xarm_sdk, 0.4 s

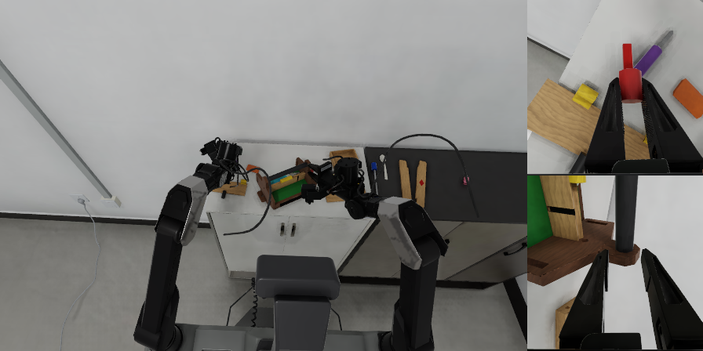R 484 -87 130, 73 54 -41, 38 18 91, 28. L 534 210 68, 68 12 -72, 41 -88 24, 15. Camera -84 50 927, 56 2 -83, 3 -100 0
right.set_servo_cartesian([484.2, -87.4, 130.2, 114.5, -4.1, 124.8])
right.set_gripper_position(227)
left.set_servo_cartesian([534.0, 210.5, 68.0, 161.6, -40.7, 37.2])
left.set_gripper_position(122)

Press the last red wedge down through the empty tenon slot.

right.set_servo_cartesian([484.1, -87.4, 130.1, 114.5, -4.1, 124.8])
right.set_gripper_position(266)
left.set_servo_cartesian([503.3, 186.6, 86.5, 156.6, -27.8, 50.8])
left.set_gripper_position(0)
